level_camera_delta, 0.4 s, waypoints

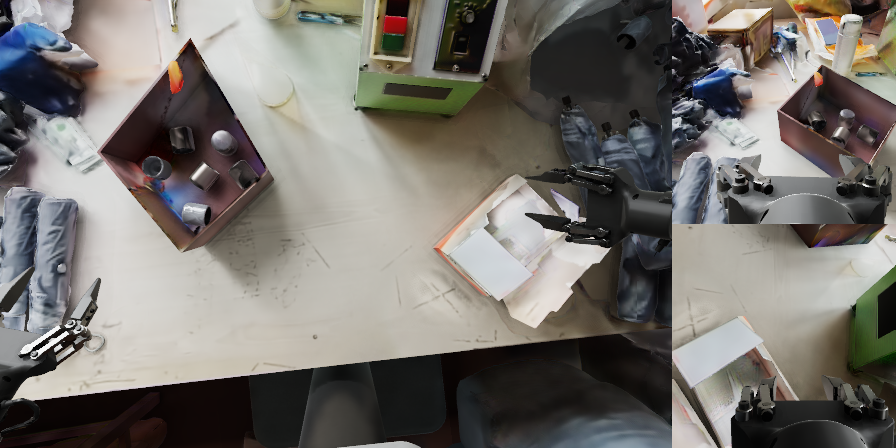R 267 571 57, -53 82 22, -13 -33 93, 53. L -348 523 -48, 15 60 79, 99 -5 -15, 89. Camera 699, -1 100 3, 100 1 0

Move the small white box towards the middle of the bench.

R485515510503450476499
